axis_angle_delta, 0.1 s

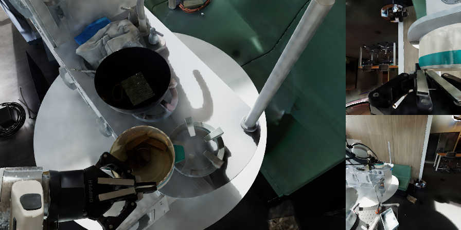R 528 -80 335, 69 -55 -47, 64 77 2, 5. Camera 487 -178 805, 34 30 -89, 64 -77 -1

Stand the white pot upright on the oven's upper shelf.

position: -4.6 1.9 -0.5; rotation: -0.57 -0.14 -0.81 3.6; gripper: 0.0
